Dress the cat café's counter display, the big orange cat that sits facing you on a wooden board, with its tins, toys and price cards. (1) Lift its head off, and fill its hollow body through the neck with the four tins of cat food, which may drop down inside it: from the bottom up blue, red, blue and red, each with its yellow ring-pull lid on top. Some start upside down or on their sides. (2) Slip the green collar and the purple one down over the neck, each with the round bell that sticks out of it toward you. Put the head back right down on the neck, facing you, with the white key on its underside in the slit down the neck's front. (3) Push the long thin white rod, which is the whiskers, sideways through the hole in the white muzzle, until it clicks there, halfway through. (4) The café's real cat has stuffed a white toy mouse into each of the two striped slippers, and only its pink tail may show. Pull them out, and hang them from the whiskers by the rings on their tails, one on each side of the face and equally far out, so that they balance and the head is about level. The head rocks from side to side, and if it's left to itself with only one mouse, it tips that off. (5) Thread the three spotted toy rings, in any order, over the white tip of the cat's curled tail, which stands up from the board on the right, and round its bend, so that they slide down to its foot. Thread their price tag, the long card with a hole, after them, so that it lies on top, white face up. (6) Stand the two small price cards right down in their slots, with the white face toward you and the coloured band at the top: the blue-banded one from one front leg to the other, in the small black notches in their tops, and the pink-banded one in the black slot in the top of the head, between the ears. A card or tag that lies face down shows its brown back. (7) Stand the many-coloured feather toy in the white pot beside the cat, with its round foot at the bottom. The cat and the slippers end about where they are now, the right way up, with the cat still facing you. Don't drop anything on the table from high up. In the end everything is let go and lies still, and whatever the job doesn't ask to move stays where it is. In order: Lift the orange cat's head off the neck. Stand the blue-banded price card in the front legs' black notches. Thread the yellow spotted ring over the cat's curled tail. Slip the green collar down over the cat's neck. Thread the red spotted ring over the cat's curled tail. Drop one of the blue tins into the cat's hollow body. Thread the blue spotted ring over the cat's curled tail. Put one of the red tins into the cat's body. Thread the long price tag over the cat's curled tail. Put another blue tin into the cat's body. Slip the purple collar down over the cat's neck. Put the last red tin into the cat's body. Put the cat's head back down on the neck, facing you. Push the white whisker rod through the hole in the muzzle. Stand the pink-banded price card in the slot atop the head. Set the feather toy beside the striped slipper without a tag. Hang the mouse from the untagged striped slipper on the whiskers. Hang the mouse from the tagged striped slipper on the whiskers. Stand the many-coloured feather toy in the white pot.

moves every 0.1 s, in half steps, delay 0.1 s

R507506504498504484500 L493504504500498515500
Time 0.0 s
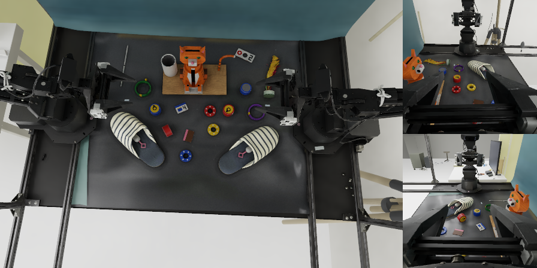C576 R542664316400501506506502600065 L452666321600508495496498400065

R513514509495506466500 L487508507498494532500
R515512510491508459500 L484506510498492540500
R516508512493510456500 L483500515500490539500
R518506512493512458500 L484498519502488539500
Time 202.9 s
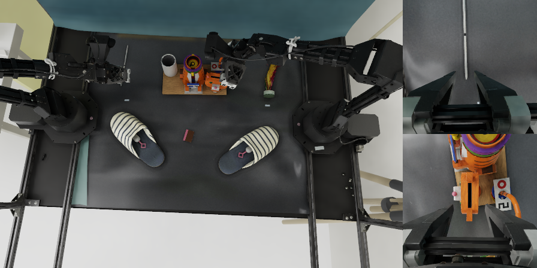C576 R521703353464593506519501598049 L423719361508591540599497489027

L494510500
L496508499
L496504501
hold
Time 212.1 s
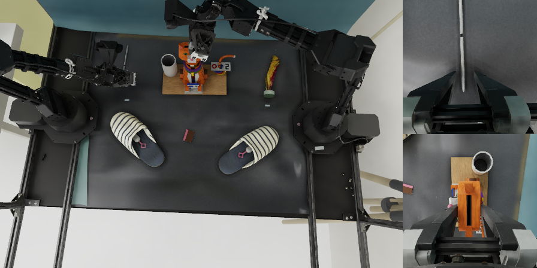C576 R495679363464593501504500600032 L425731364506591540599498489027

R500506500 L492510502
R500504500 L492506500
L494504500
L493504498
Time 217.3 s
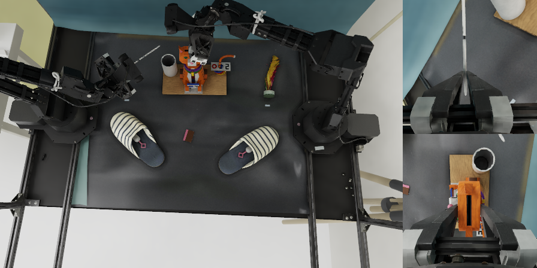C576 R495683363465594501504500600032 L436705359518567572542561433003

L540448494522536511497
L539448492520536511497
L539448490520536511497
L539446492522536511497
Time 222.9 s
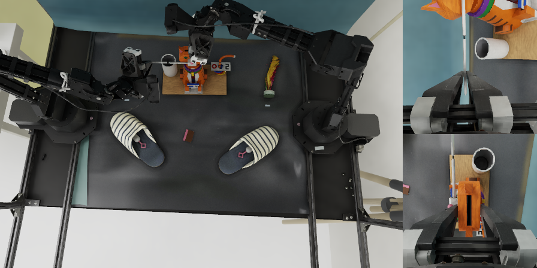C576 R495683363465594501504500600032 L460690356541554574497582442003

L516500500
L516500500
L516500500
L516498500
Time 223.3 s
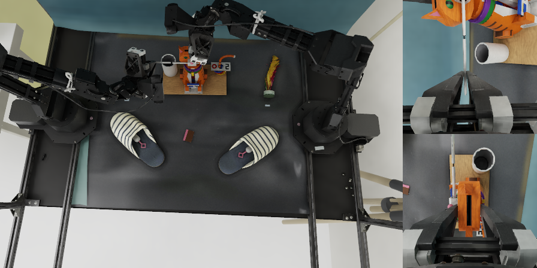C576 R495683363465594501504500600032 L464690356541554574497582442003

L516500500
L516500500
L516500500
L515498500
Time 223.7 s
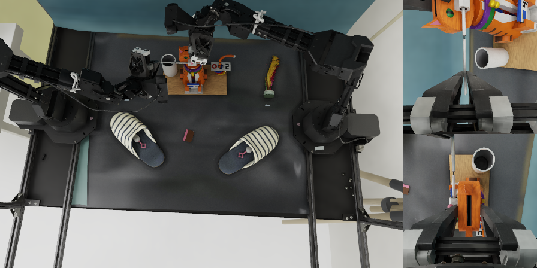C576 R495683363465594501504500600032 L466690356541554574497582442003

L508500500
L510500499
L513500501
L516500500
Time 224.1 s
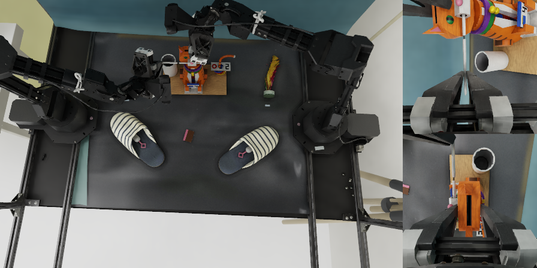C576 R495683363465594501504500600032 L469690356541554574497582442003

L516500500
L516498500
L515500500
L515500500
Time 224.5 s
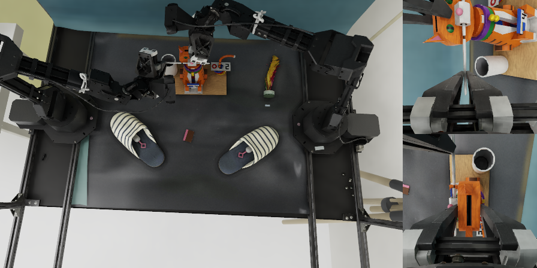C576 R495683363465594501504500600032 L472690356541554574497582442003

L515500500
L515500500
L516500500
L515500500
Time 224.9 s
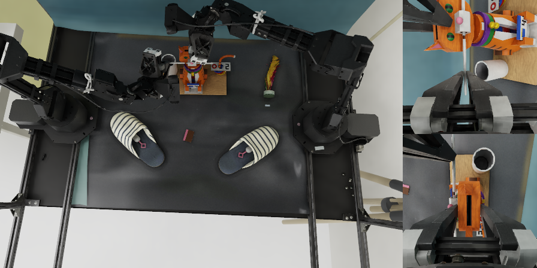C576 R495683363465594501504500600032 L475690356541554574497582442003

L516500500
L515500500
L515498500
L513500501
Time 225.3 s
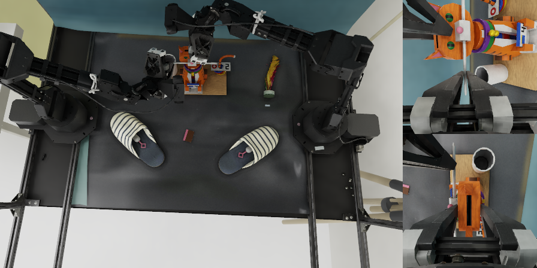C576 R495683363465594501504500600032 L478690356541554574497582442003

L513500501
L508500500
hold
hold
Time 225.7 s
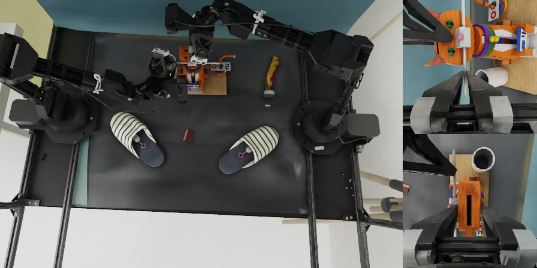C576 R495684363465594501504500600032 L480690356541554574497582442003

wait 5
L500500500500500500517
L500500500500500500517
L500498500500500500512
hold
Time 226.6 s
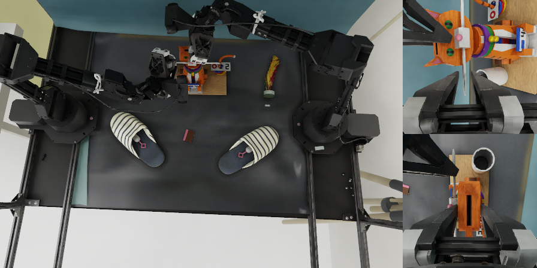C576 R495683363465593501504501600032 L480691356540554574496581442019

hold
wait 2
L486484477
L474470455499502498500
L478472454
